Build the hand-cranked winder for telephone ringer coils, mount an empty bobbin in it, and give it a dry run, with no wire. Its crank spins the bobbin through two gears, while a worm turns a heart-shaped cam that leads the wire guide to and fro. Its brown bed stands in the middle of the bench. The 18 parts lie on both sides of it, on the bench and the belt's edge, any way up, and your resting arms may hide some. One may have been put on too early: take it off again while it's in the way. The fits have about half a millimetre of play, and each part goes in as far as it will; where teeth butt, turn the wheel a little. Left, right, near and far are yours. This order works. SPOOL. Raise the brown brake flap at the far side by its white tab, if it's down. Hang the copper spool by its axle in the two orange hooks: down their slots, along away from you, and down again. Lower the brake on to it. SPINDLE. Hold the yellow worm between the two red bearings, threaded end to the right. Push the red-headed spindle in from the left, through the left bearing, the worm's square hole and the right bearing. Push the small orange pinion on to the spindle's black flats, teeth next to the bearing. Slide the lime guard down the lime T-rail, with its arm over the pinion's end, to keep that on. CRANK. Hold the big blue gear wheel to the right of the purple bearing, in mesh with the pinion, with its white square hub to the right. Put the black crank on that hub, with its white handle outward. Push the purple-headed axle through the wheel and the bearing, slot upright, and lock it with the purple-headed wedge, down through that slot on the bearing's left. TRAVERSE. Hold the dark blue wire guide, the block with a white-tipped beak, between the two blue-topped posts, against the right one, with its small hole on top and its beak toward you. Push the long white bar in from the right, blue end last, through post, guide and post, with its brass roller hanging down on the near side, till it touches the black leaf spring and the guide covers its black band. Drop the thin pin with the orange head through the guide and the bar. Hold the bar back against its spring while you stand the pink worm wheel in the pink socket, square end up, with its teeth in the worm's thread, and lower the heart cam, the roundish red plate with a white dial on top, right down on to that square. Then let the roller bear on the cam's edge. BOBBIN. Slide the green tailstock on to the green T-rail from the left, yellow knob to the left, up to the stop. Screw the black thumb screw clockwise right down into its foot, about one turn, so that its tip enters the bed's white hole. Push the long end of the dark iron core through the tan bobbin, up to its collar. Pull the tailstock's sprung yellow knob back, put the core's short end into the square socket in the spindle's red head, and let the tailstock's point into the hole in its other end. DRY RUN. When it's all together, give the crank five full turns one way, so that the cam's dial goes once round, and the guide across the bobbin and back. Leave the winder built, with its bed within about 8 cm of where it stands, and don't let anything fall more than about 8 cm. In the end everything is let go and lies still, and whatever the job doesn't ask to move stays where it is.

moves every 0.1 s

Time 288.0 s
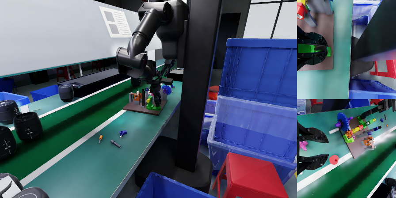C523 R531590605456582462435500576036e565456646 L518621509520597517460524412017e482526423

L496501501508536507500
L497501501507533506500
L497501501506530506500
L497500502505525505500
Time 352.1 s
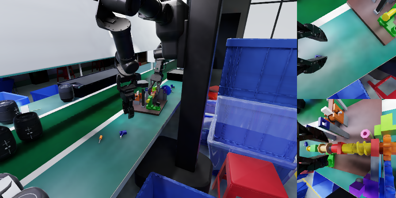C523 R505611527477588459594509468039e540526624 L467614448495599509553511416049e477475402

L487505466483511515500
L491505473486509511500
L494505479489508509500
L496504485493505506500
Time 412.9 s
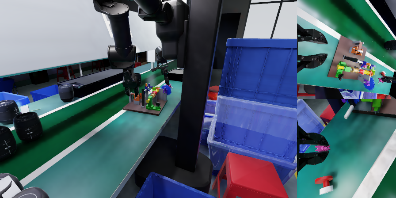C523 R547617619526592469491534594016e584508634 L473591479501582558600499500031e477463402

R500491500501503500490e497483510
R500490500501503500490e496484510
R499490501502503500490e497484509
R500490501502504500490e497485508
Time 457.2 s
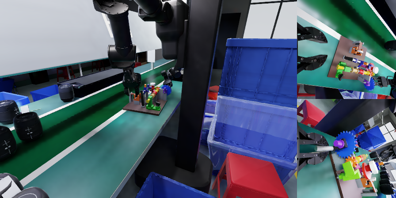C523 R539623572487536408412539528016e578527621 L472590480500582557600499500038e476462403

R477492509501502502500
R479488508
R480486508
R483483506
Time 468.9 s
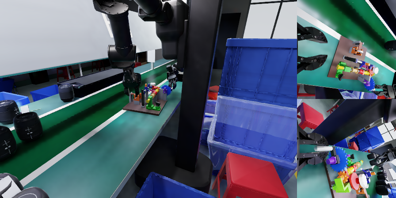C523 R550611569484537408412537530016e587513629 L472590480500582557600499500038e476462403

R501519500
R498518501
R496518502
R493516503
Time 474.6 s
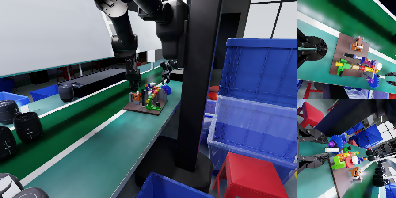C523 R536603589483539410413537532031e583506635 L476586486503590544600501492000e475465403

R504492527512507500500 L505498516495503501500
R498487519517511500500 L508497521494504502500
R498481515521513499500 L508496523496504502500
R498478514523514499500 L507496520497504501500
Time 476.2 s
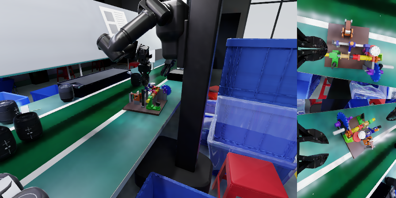C523 R531590606455581462436501577031e582457642 L493586511503599515597501476000e454518444

L507503510496503502500
L512506516495503502500
L520518523493504501500
L523529528492504501500e493502568
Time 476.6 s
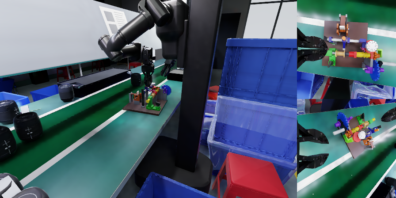C523 R531590606455581462436500577031e582457642 L500591519502600507596500473000e450519461

L521530524493504501500e495498561
L512527519495504503500
L509519511496502502500
L508512507e499494524
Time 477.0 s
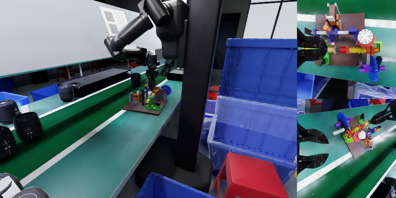C523 R531590606455581462436500577031e582457642 L506600526501600501595499469000e451520478

L504506503e496491514
L496501501
L498500500
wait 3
L499505500
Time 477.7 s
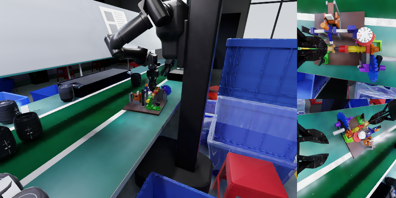C523 R531590606455581462436500577031e582457642 L505601527500600501595500469000e450518481

L499511500
L501515499
L502517498e503503503
L503513499e502501505
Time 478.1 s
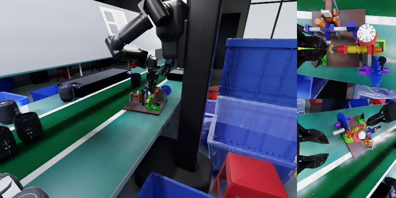C523 R531590606455581462436500577031e582457642 L506607527501600500595500469000e451520481

L501507501
L501502504
L502501504
L502500503
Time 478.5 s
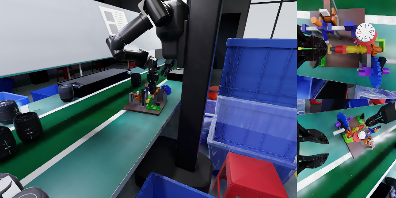C523 R531590606455581462436500577031e582457642 L506608528500600500595500469000e451520483

L502500503
L502500503
L501500503
L501500502
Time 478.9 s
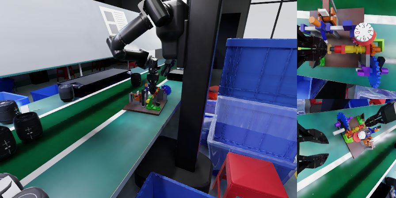C523 R531590606455581462436500577031e582457642 L506608529500600500595500469000e451520484

hold
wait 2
L500495499
L500491498
L499480500
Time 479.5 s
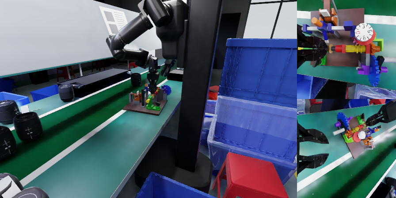C523 R531590606455581462436500577031e582457642 L506605528501600500595499469000e450519484

L499472501
L498471502
L498475502e487477510
L498482502e489478511
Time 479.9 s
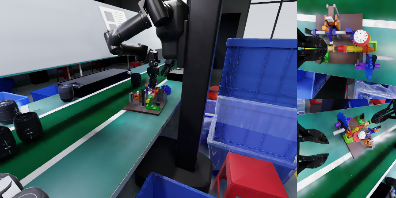C523 R531590606455581462436500577031e582457642 L506595529501600500595499469000e447513486

L497489500
L500495498
hold
hold
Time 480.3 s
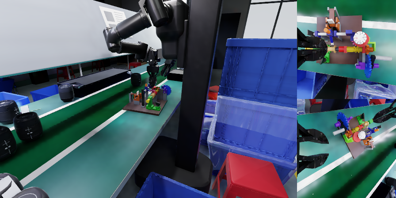C523 R531590606455581462436500577031e582457642 L506593529500600500595500469000e445510486

hold
L496497496502500500540
L492493492504499500540
L483486483509497500532
L477480476514495500514e485481431
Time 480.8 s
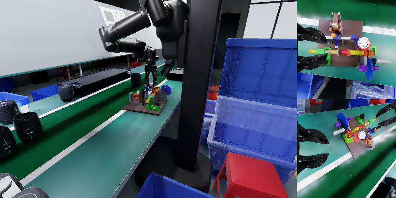C523 R531590606455581462436500577031e582457642 L501589524500599510596503472037e443508473

L476484472515495500500e493480419
L476489473514495501500
L484494478509496500500
L491496485506497500500
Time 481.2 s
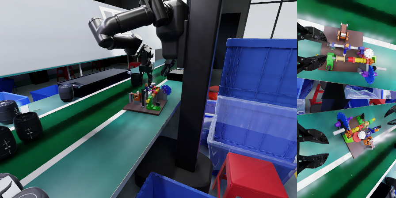C523 R531590606455581462436500577031e582457642 L492585515497596527597509479039e444500443

L493498490505498500500
L494500489504499499500
L487500480507497499500
L481500470510495499500
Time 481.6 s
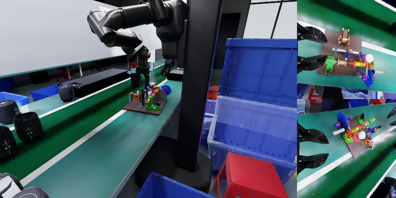C523 R531590606455581462436500577031e582457642 L486585510496593538598511483039e453494425

L485500466509494497500
L488500467507495496500e566462439
L494501475503496497500
L497501483501497498500
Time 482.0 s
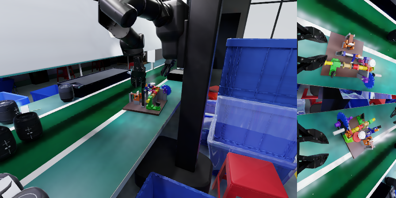C523 R531590606455581462436500577031e582457642 L482585500497589546599509490039e475481403

L495501487502498498500
L492503481502498498500
L488506469504496496500
L483510459506494494500
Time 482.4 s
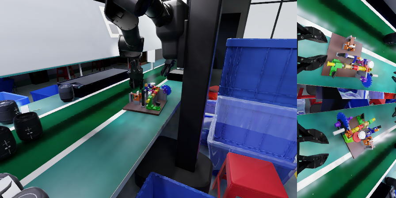C523 R531590606455581462436500577031e582457642 L478585493500585553600505493039e486473398

L483515457505494495500
L485517463503495496500e517493496
L491513475502497497500e509499498
L492508484501498499500
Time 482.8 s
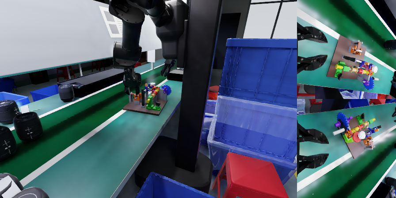C523 R531590606455581462436500577031e582457642 L473590481501582557600500499039e493469396

L497504492
L499502496
hold
hold
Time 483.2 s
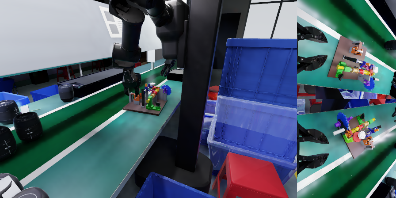C523 R531590606455581462436500577031e582457642 L472590480501582557600499500039e493469396

hold
hold
hold
hold
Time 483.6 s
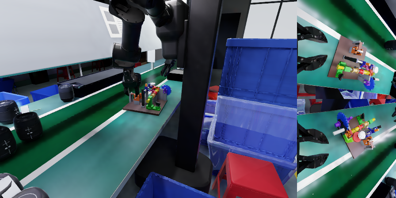C523 R531590606455581462436500577031e582457642 L472590480501582557600499500039e493469396

hold
hold
hold
hold
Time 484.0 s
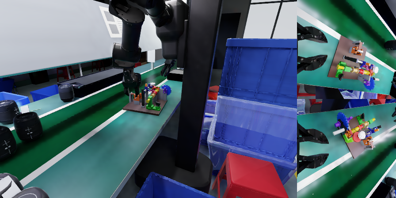C523 R531590606455581462436500577031e582457642 L472590479501582557600499500039e493469396

hold
hold
hold
hold
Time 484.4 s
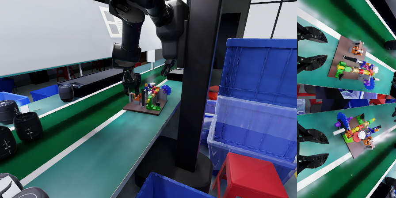C523 R531590606455581462436500577031e582457642 L472590479501582557600499500039e493469396

done
